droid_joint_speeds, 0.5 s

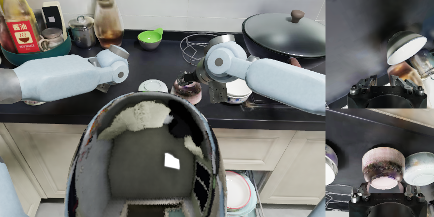R joints -108 -48 94 102 -32 31 -43, 617 -92 89, 67 21 -71, -29 96 1, 65. L joints 116 59 -86 -87 61 -26 44, 761 173 74, 87 11 -48, 14 88 45, 31. Camera -93 -10 631, 73 0 -69, 3 -100 2

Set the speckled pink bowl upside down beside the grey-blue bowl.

[0.00, 0.00, 0.00, 0.00, 0.00, 0.00, 0.00, 0.76, 0.00, 0.00, 0.00, -0.01, 0.00, 0.00, 0.00, 0.70]
